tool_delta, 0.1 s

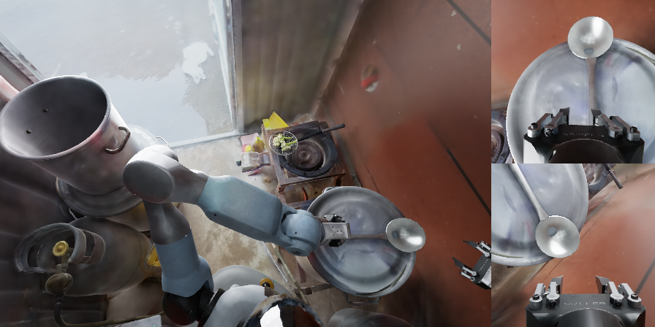R 572 681 78, 21 85 48, 43 -52 74, 50. L 322 795 157, 66 73 17, 3 21 -98, 29. Camera 1155, 0 90 44, 100 0 0

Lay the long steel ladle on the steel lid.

R500500500500500500501 L491491484500500500501
